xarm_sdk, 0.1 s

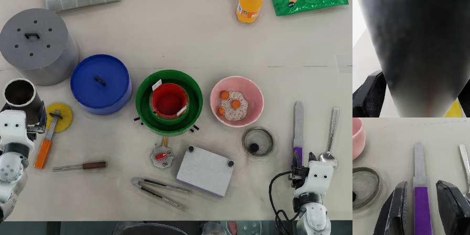R 290 -299 56, 93 0 -36, 0 -100 1, 29. L 323 339 148, 95 14 -28, 9 -98 -17, 62. Camera 93 -16 923, 29 3 -96, 10 -99 0
right.set_servo_cartesian([290.4, -298.6, 55.7, 179.0, -69.0, 1.0])
right.set_gripper_position(305)
left.set_servo_cartesian([323.2, 338.8, 147.5, -148.9, -70.6, -24.3])
left.set_gripper_position(651)

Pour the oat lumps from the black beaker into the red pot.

right.set_gripper_position(298)
left.set_servo_cartesian([344.2, 316.5, 164.7, -142.1, -67.2, -41.3])
left.set_gripper_position(216)
